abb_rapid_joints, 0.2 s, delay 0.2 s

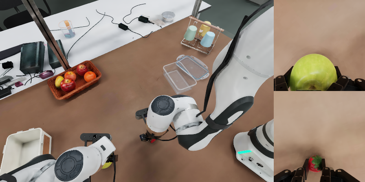R joints 26 20 19 -143 -20 161 79, 300 -188 21, 0 1 -100, -25 -97 -1, 28. L joints -48 30 -5 -125 17 168 -31, 359 51 23, 14 -17 -98, -60 -80 6, 79. Camera 168 -5 773, 46 -31 -83, -57 -82 -1
T_ROB_R: MoveAbsJ [26.4,19.7,19.0,-143.3,-20.4,161.0,78.7], vmax, fine, tool0;
T_ROB_R: g_MoveTo 28.2;
T_ROB_L: MoveAbsJ [-48.4,30.1,-4.7,-125.1,17.1,168.3,-30.9], vmax, fine, tool0;
T_ROB_L: g_MoveTo 79.3;

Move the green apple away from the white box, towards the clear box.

T_ROB_R: MoveAbsJ [26.3,19.9,19.2,-143.1,-20.3,160.6,78.5], vmax, fine, tool0;
T_ROB_R: g_MoveTo 51.7;
T_ROB_L: MoveAbsJ [-48.7,30.6,-4.8,-124.2,16.9,166.9,-31.1], vmax, fine, tool0;
T_ROB_L: g_MoveTo 88.4;
